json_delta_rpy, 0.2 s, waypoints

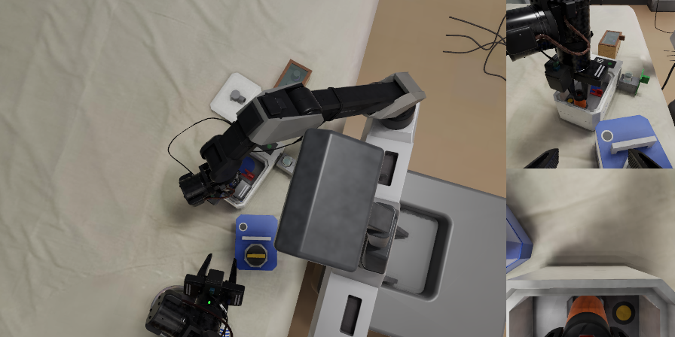R 333 -36 93, 0 0 -100, 95 -31 0, 30. L 283 144 244, 6 -70 -71, -100 -9 0, 47. Camera 235 71 1062, 5 -17 -98, -96 -28 0

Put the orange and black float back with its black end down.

{"right": {"position": {"x": 1.8, "y": 0.7, "z": 27.6}, "rotation": {"roll": 0.2, "pitch": -0.8, "yaw": -0.1}, "grip": 0.18}, "left": {"position": {"x": 0.3, "y": -11.6, "z": -2.8}, "rotation": {"roll": -0.1, "pitch": 0.0, "yaw": 0.3}, "grip": 0.51}}
